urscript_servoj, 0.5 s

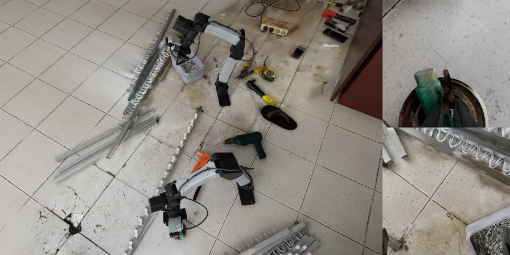R joints -13 77 99 -83 -7 -12, 278 -356 305, 49 1 -87, 1 -100 -1, 98. L joints 14 114 84 -52 -37 -77, 363 504 78, -4 61 -79, 100 6 0, 11. Camera 325 724 1282, -6 -53 -85, -99 11 0
servoj([-0.2331, 1.3468, 1.7226, -1.4528, -0.1204, -0.2091]) # right
rq_move(0) # right
servoj([0.2378, 1.9911, 1.4671, -0.9131, -0.6491, -1.3484]) # left
rq_move(226) # left

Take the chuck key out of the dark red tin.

servoj([0.2649, 1.9690, 1.5670, -1.0386, -0.6019, -1.3204]) # left
rq_move(243) # left
